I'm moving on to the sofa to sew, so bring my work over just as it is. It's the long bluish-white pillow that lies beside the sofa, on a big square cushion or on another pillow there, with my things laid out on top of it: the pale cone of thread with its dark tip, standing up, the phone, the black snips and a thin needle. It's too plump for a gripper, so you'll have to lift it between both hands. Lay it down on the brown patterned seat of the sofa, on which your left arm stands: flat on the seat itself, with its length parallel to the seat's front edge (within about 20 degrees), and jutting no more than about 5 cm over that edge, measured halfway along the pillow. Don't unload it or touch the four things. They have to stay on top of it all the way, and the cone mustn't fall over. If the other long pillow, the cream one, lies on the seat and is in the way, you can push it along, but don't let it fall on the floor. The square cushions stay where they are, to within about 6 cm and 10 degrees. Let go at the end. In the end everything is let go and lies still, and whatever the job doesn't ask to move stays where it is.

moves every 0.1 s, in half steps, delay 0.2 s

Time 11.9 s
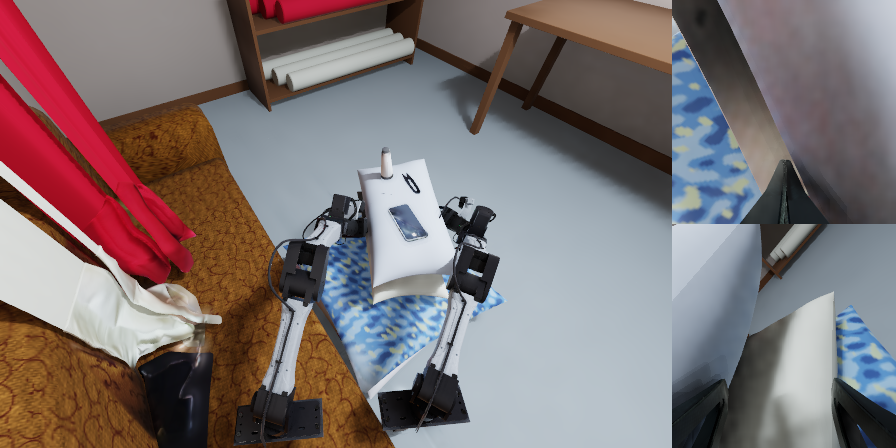C551 R590719441449522583568570523072 L522717416562566541578450463000

R428468496511470505500 L559388506531520486500
R428468496511470505500 L559388506531520486500
R437482495509474505500 L550394506529514487500
R445496495506476502500 L540398507529510487500
R446492493507480498500 L522394510527506487500
R446488491508484494500 L503392511527504487500
R433480481508486494500 L485374508529506485500
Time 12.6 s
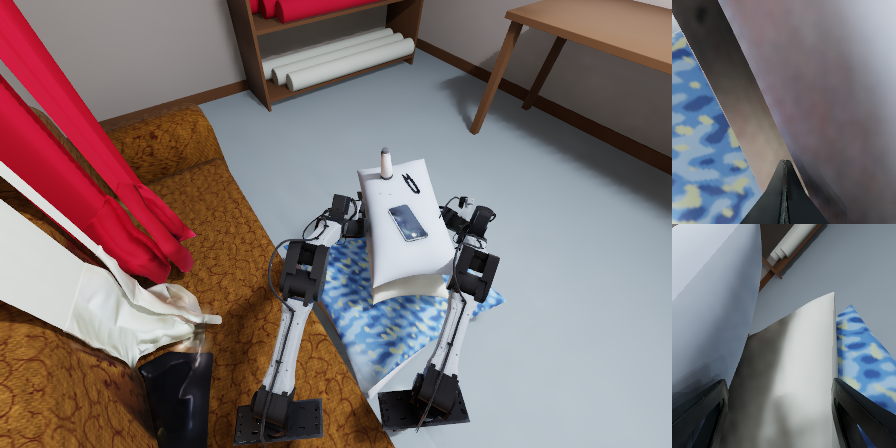C551 R590719441449522583568569524071 L522718415562567541578450463000

R422468476511488491500 L467356505530508484500
R425468485513488491500 L474358511532510484500
R415456484517488492500 L466356503530512484500
R407448477519488493500 L462358487527514485500
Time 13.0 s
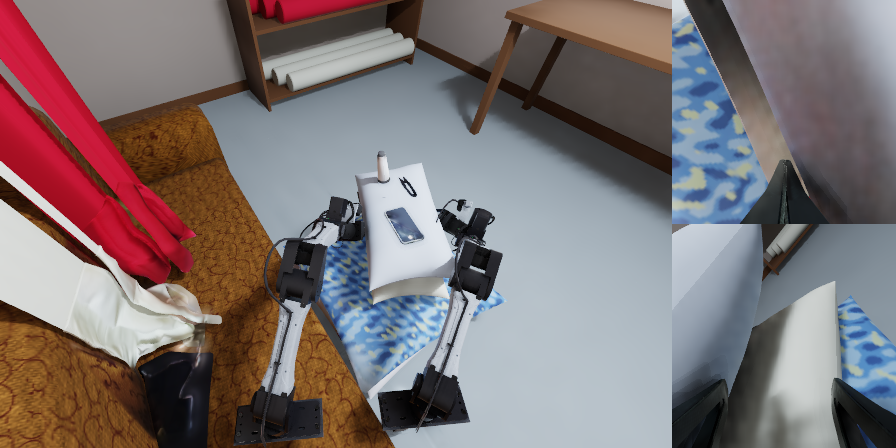C551 R587719436450525583569570520071 L518718412560569540580450466000

R414454473516488494500 L473368478523516484500
R407444477518486497500 L469368470523518484500
R400438478520484497500 L467372463521518483500
R398442473516484501500 L466380453519518485500
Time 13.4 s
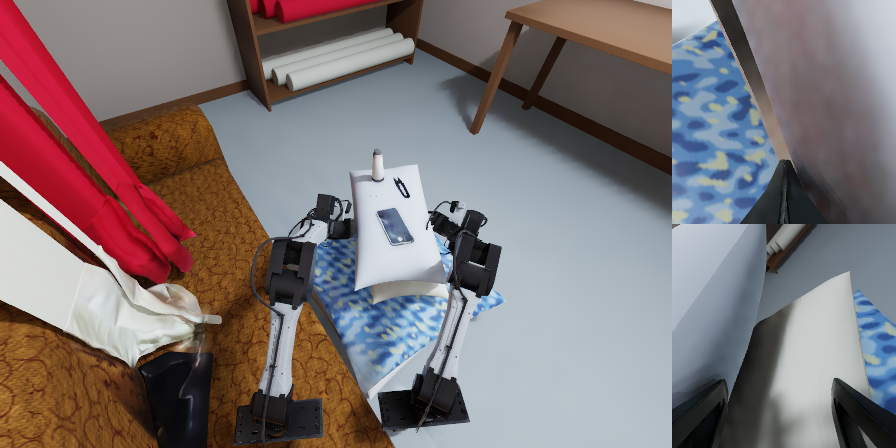C551 R579716431452526584571568519071 L509712410559569542581451467000

R389442473516482501500 L460384449520516483500
R385444473517480499500 L461388447521516483500
R389450473517478499500 L467396447522516481500
R387454474517478499500 L467402447522514481500
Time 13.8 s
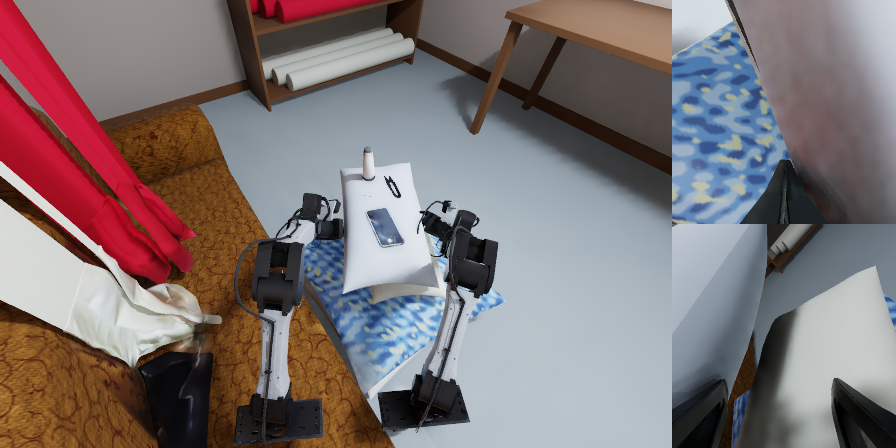C551 R569710426451525583571568521071 L499706404558569543581451468000

R385456473517476499500 L466406445522512481500
R389460474517478499500 L471408450524514480500
R387462474516476501500 L468410451526512480500
R385464473516476501500 L466414451526512480500
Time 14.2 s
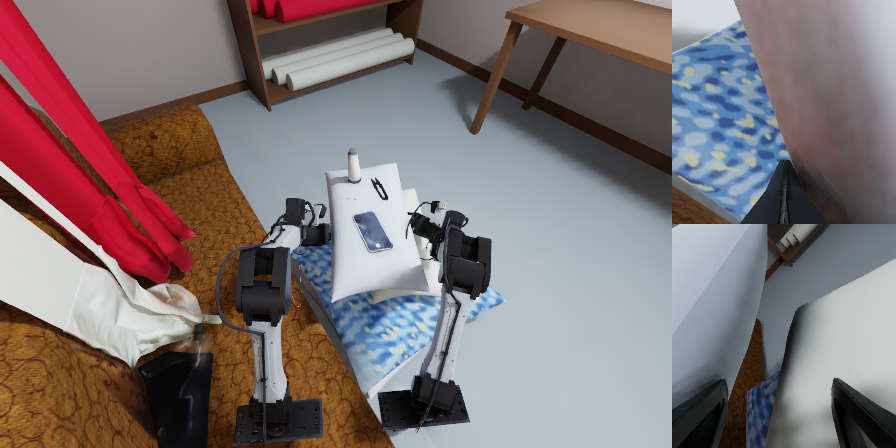C551 R557706422447525581570567525071 L488702396557569545582450472000

R389468474515476500500 L471416450526512482500
R385472473514476502500 L469420449526510482500
R384476471514474502500 L467424447526508482500
R388480470512476501500 L471430448526510482500
